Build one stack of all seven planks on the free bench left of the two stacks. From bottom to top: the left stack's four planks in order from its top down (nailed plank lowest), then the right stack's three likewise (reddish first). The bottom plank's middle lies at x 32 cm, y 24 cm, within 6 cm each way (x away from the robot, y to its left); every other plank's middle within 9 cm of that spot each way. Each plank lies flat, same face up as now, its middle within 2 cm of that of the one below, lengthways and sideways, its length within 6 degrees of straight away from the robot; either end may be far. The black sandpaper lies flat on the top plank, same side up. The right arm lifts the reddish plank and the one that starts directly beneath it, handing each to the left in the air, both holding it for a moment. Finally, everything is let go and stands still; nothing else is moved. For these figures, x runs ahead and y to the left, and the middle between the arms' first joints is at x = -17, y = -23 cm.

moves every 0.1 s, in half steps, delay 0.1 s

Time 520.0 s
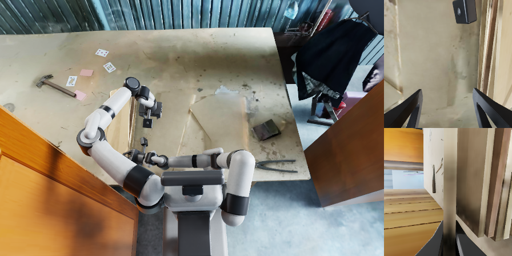C562 R399798365409529529532595504010e523759342 L440758399489599501401489505057e409683333

R492518498500500504491
R499526497
R501522498497500498514e496496502
R501514498e497494505
R499504497
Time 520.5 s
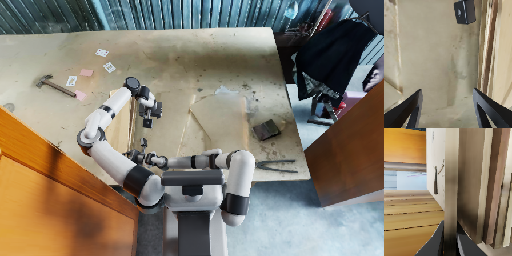C562 R397799366408526529528596504021e522760341 L440758399489599501401489505057e409683333

R505514499498500496490
R510520499498502496489
R510520499498502496494
R508520498
R505516499
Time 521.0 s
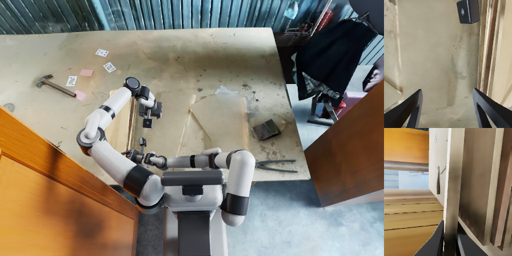C562 R396798366408526529528596504012e521759342 L440758399489599501401489505057e409683333

R505512499
R504506498499500497518
R503504499499500497518
R501504491504490489519
R499506486510480478510
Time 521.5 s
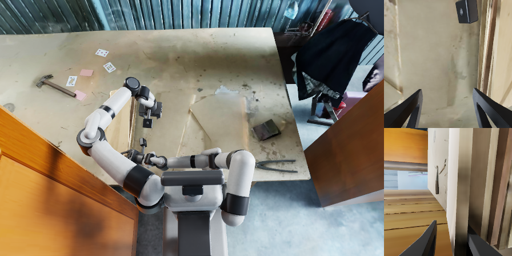C562 R397800365408529528531595505034e521757343 L440758399489599501401489505057e409683333

R499504486513476473514
R494494490514476476510e477438540
R491490488514476476514e471432539
R492490491517474475510
R492490491514476476514
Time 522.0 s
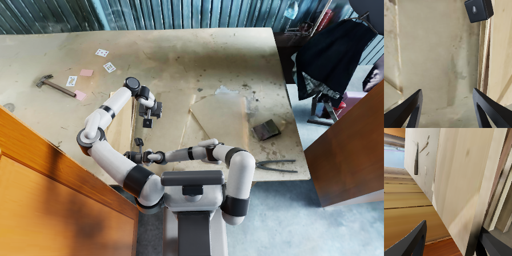C562 R397802360413548512549584522056e517747350 L440758399489599501401489505057e409683333

R493494489514476476510
R494498490515476474514
R494496487515476474510e457442510
R493492492509486484505e470456508
R491488499506494497500
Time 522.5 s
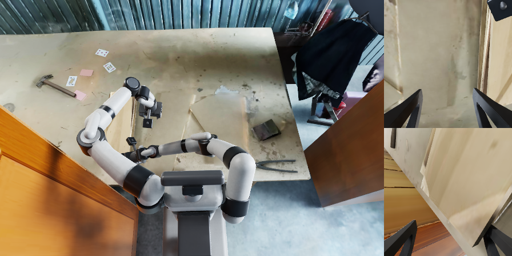C562 R397803357422563502559571539074e511738352 L440758399489599501401489505057e409683333

R490494501
R487496499
R481494496
R480492495
R500488500
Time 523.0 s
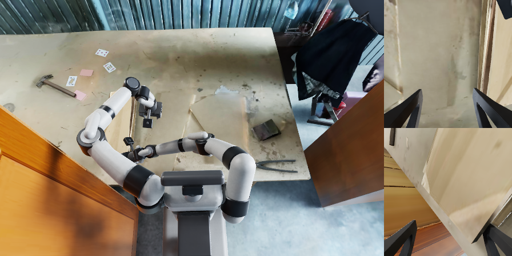C562 R394803357423563503559570541075e509736352 L440758399489599501401489505057e409683333

R520482502500500500500
R526472508493512508500
R529474521488524514500
R532478528486530517500
R533478526483530518500
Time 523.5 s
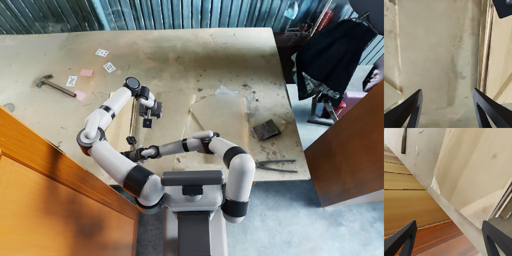C562 R398796357418557506556577531075e515737354 L440758399489599501401489505057e409683333

R550486529483532518500
R566490542485534519500
R600502562488536516500
R627508575492540514500
R641512583493542512500
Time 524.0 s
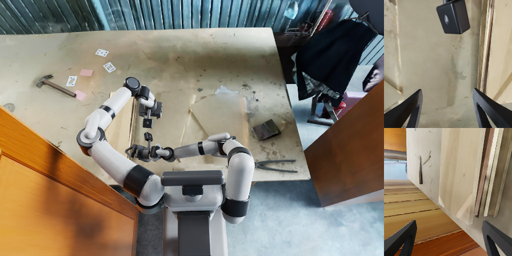C562 R417792369414544527546589504075e537743352 L440758399489599501401489505057e409683333

R640510582492540514500
R639508580492540514500
R640508578493542512500
R640510569494542510500
R642508563494540510500e587514437
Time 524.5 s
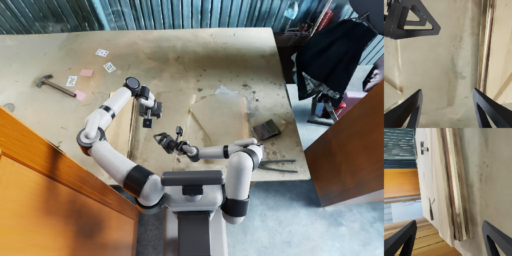C562 R450793388424535554532593484075e563743343 L440758399489599501401489505057e409683333

R646510556496540507500e583516428
R649516546498542503500
R647518534500540504500
R649510537501542503500
R654510538503544499500e553502431
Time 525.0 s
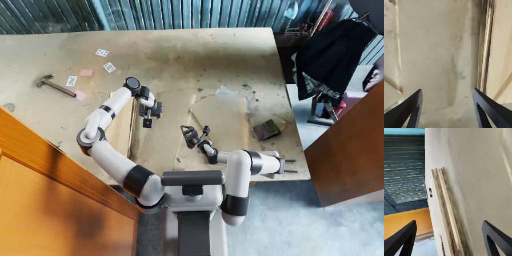C562 R487794401446532578518595474075e580744329 L440758399489599501401489505057e409683333

R651512531502542501500e545508429
R648520520500542500500
R645522516497542501500
R634510519500544500500
R626504517501546498500e510530450
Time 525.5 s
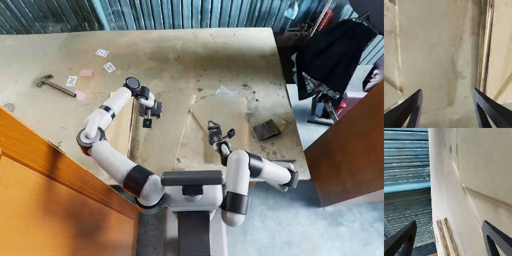C562 R524796410481529594506596471075e589744316 L440758399489599501401489505057e409683333

R607514502499548502500e496552447
R600524491495550501500
R587524485495552501500
R582510494498554503500
R576508493500558504494e446574485
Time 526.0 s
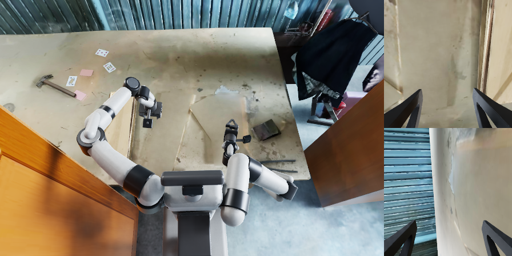C562 R551798410525529592494596472075e585755308 L440758399489599501401489505057e409683333

R576512488498560503494e437576494
R569518484498562503494
R570512487499562502500
R569506491501562503500
R571494497503560502500
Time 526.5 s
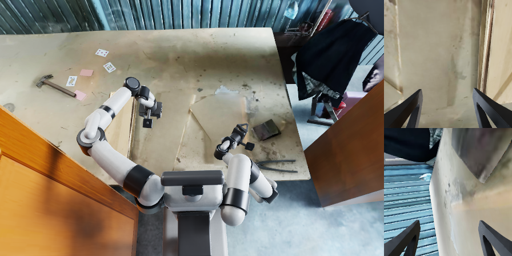C562 R572802406570531564478595477067e570770309 L440758399489599501401489505057e409683333

R562502496502554501500
R549520491500548504500
R527538493500530504495
R514544496501516503495
R501554498
